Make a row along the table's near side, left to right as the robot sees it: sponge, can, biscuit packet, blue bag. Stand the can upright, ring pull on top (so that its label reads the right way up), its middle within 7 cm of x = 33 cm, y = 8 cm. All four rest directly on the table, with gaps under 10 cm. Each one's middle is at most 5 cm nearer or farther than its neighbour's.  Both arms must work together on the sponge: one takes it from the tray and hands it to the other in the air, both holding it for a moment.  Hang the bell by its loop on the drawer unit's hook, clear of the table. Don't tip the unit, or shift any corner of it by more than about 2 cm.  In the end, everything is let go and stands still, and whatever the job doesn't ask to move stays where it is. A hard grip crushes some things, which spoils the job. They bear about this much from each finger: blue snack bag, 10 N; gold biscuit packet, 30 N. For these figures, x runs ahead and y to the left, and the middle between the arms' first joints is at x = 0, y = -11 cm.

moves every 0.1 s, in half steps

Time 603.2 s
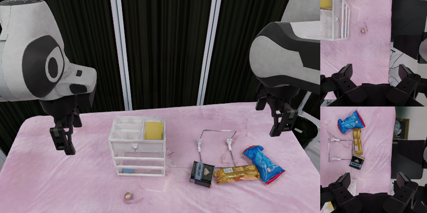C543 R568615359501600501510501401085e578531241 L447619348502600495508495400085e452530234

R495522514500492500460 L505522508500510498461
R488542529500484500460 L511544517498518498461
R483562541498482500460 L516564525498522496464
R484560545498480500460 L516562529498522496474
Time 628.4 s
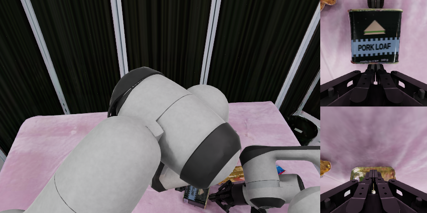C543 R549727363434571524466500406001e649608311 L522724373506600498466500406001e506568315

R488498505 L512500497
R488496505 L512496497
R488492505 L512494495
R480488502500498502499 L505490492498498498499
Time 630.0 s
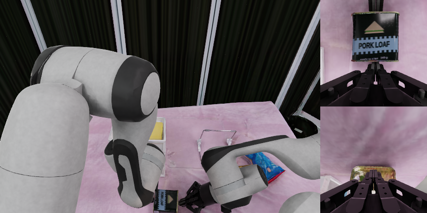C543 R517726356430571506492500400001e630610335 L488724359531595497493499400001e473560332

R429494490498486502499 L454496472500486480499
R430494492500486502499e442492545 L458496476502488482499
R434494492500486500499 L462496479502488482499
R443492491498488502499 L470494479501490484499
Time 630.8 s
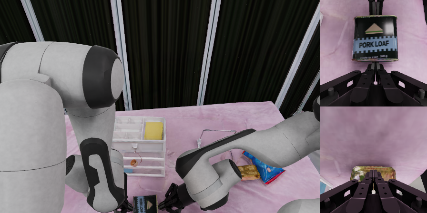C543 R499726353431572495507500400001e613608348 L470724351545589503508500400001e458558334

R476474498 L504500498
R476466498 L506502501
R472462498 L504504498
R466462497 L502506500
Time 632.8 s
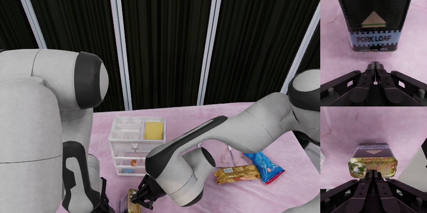C543 R474708351429571495507500400001e594599354 L452730349546589504508500400001e449563338

R464498499 L472486498
R466500499 L484482497
R470500499 L488480497
R480498498 L496486500
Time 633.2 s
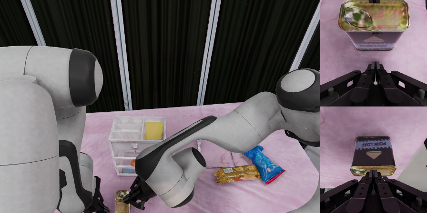C543 R468708351430571495507500400001e588599356 L448727349546589504508500400001e447561336

R482490498 L496482500
R480482500 L496476500
R478474500e476468500 L494470499
R484474499e476462500 L498472498
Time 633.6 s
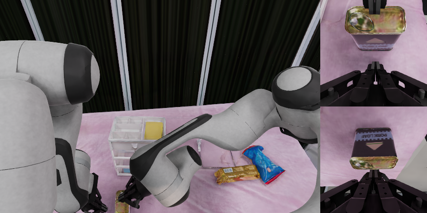C543 R464704351430571495507500400001e585597356 L447722349546589504508500400001e447557334

R492484497 L500486496
R500496498 L502496498
hold
hold
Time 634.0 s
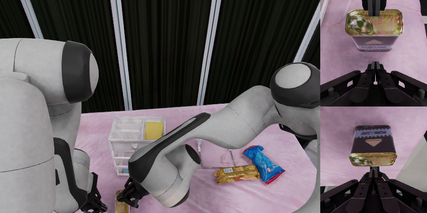C543 R464703350430571495507500400001e583595356 L447721349546589504508500400001e447556333

hold
hold
hold
hold
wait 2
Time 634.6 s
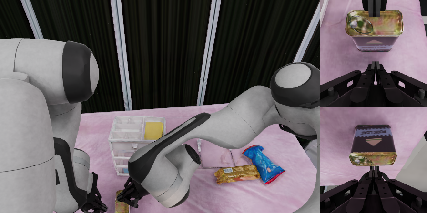C543 R464703350430571495507500400001e584594356 L447721349546589504508500400001e447555332

R525498510500500496540 L498476504500500500540
R551500518501498490540 L495452508500500500540
R572498522501498486540 L495430510500500500540
R571496520499498486540 L496430504500500500540
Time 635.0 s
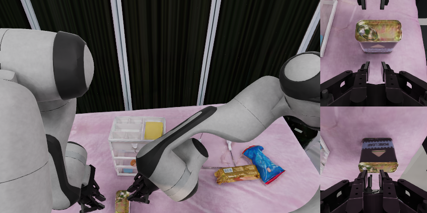C543 R474703354435576495507500400029e586585354 L446711351546589504508500400026e448548326

R553498514501500490540 L496448502498500500540
R553500516501500490540 L496448504498500500531
R561498519501500488535 L494442505500500500522
R573498520499498486526 L493430507500500500513
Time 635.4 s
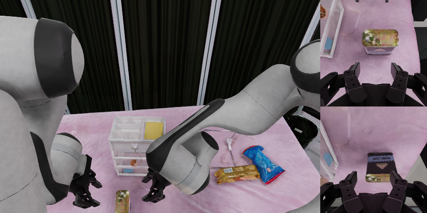C543 R486703358441581496507501400066e588575350 L445700353546589503508500400060e448540317

R545494514499498492517 L496452502
R543498514501498492507 L496456502
R557502517501500488500 L496450504
R574498524501500486500 L495428508
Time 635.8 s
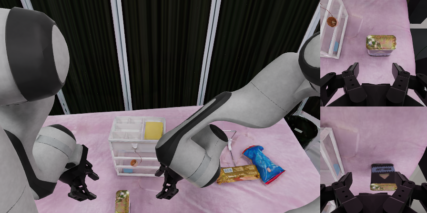C543 R498702362447585496508501400078e588565345 L444689355546589503508499400062e447533306

R545492514499498492500 L496450502
R543498512501498492500 L496458500
R557502517501500488500 L496452506
R572498524501500486500 L495426512
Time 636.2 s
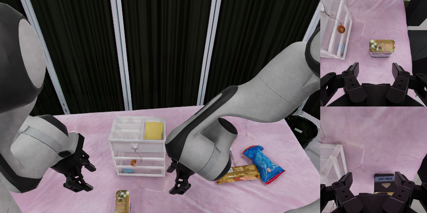C543 R509702366453588497508501400078e587557340 L443678356546589503508499400062e446528295

R543494516499498492500 L496450502
R541498513501498492500 L498460500
R553502518501500488500 L499452508
R572500524501500486500 L499428514
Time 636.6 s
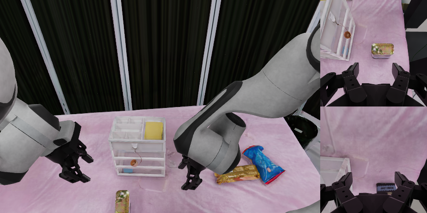C543 R521701370460591497509500400078e585551336 L443667358546589503508499400062e445525284

R545496516501498492500e493480483 L496450506
R541500513501498492500 L502468502
R555506517501500488500 L511466509
R574502526501500486500 L515446517
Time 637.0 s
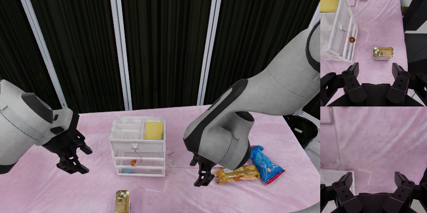C543 R532702373467594497509500400078e583548333 L444658360546589503508499400062e444524275

R543498518501498492500 L507460511502500502500
R541502515501498492500 L507480507
R553508518501500488500 L513484507
R572506528501500486500 L519474514
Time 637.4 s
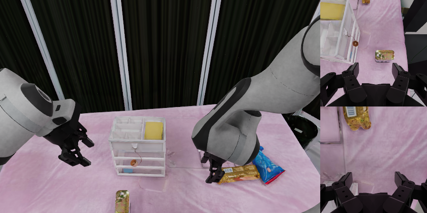C543 R543703377474596498510500400078e581546331 L446653362545589503508500400062e444523271

R543502520501498492500 L511480509
R541504517501500492500 L514494505
R553510518501500488500 L517502507
R570514526501500486500 L525502512
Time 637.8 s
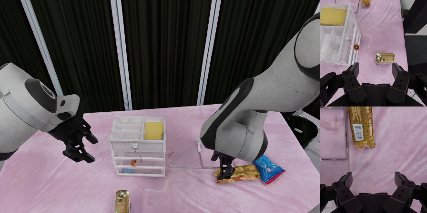C543 R554704381481598498510500401078e579546331 L449651364545589503507499400062e445523270

R543508518501498492500 L515502509
R537514517501498492500 L504500504
R548520520501500488500
R566526528501500486500
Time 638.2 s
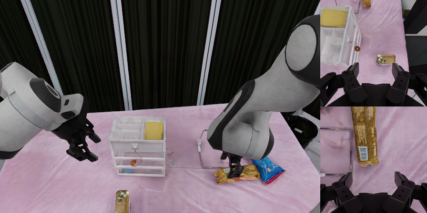C543 R565708384488599499511500401078e577548333 L451651364545589503507499400062e445523271

R541518517501500492500
R531516515501500492500
R533518515503498490500
R539522519503498490500
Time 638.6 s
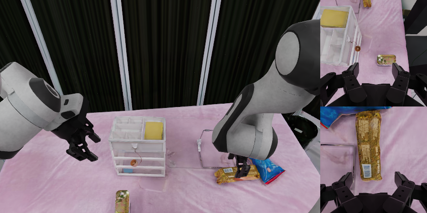C543 R573712387494600499511500401078e576551336 L451651364545589503508500400062e445523270

R531520515501500494500
R523514512501500494500
R517512511
R511512509500500496500
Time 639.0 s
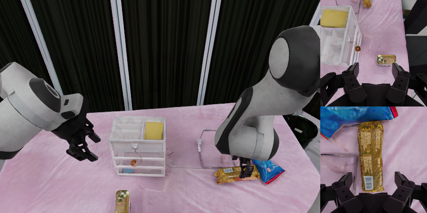C543 R578715388497600499511499401078e575554339 L451651364545589503508500400062e445523270

R513510509
R513508509502500496500
R509508507
R509510507500500496500
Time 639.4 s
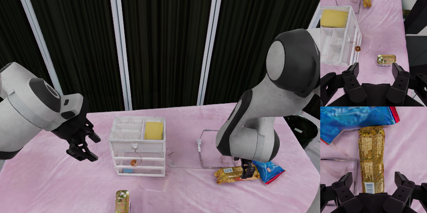C543 R580717389499600500511500401078e575556341 L451651364545589503508500400062e445523270

R509506507
R503502508
R500498504
hold
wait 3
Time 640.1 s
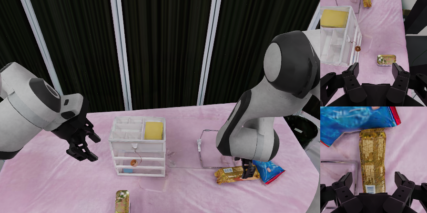C543 R581717390500600500511500401078e575557341 L451651364545589503508500400062e445523270

hold
R498510500500498500500
R498522500502496500500
R496536500502494500500
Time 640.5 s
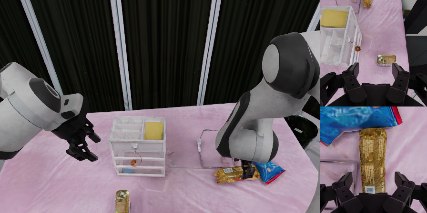C543 R581720389500600500513500401078e574559342 L451651364545589503508500400062e445523270

R496542500
R498536502
R500530504
R500524502
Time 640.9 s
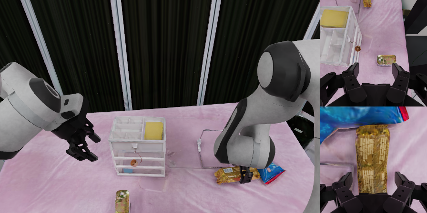C543 R580727389500600500514500401078e575564346 L451651364545589503508500400062e445523270

R498520502
R498510504
R498504504
R500500502500498500470
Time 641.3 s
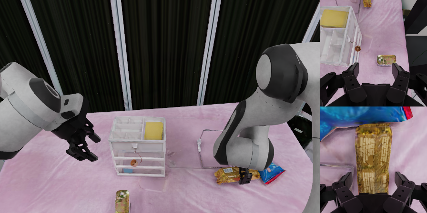C543 R580729390500600500514500401076e575566347 L451651364545589503508500400062e445523270

R500502500500498500470
R500502500500500500475
R500500500500500500484
R500500500500500500494
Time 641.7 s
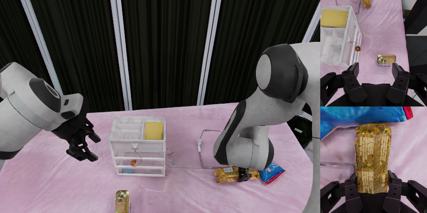C543 R580728390500600500515500401048e575566347 L451651364545589503508500400062e445523270

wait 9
R500488500
R500476500
R500450500
R500432502
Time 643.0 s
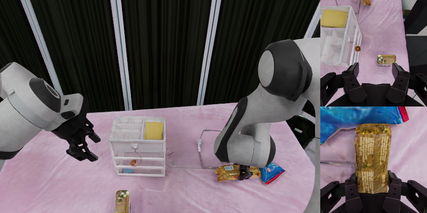C543 R580723390500600500515500401048e575562344 L451651364545589503508500400062e445523270

R498432500
R498442498
R500470498
R500488500
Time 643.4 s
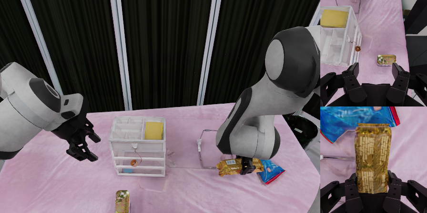C543 R580714389500600500515500401048e574554339 L451651364545589503508500400062e445523270

hold
R500498504
R499496506
R500496504
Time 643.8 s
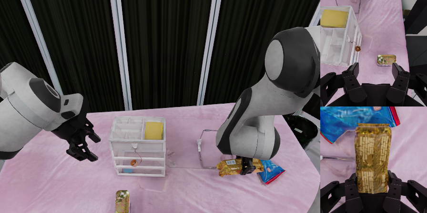C543 R580714389500600500515500401048e574554339 L451651364545589503508500400062e445523270

R500496502
hold
hold
hold
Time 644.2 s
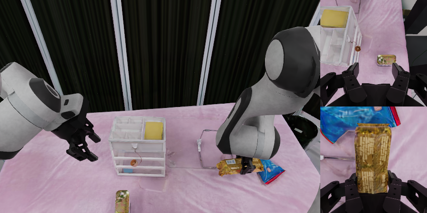C543 R580714390500600500515500401048e573553338 L451651364545589503508500400062e445523270

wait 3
R485488493500492500500
R469478487500482500500
R452470478500476500500
R446470475500474500500
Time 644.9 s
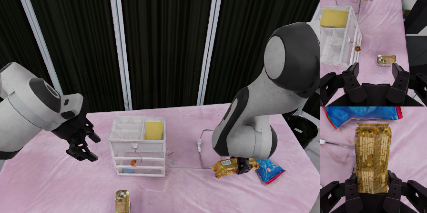C543 R573709387500600500529500404048e570549335 L451651364545589503508500400062e445523270

R444476473500472500500
R440480475500470500500
R456486480500478500500
R454490480500478500500
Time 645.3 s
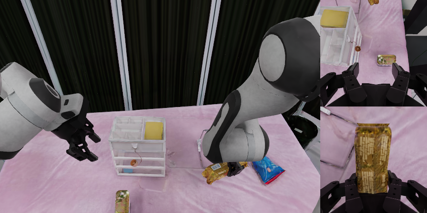C543 R561705382501600500547500412048e565545330 L451651364545589503508500400062e445523270

R448494478500474500500
R448496480502478500500
R446498479502478500500
R448500478500474500500
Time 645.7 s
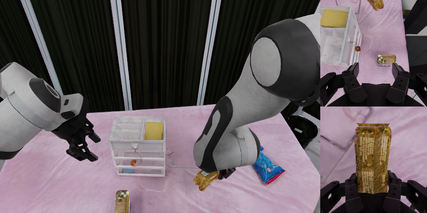C543 R550705377501600501563500422048e560544328 L451651364545589503508500400062e445523270

R452500480500478500500
R448502480500478502500
R446506477500474500500
R452506480500478500500
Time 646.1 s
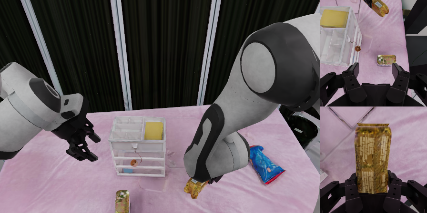C543 R539705372501600500576500435048e556544326 L451651364545589503508500400062e445523270

R448510480500478500500
R448512480500474500500
R451512482500478500500
R445514481500476500500
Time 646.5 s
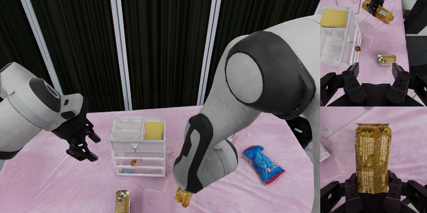C543 R528707367501600500586499449048e549546325 L451651364545589503508500400062e445523270

R445516481500472500500
R451516484500478502500
R447518482500478502500
R447520482500474500500
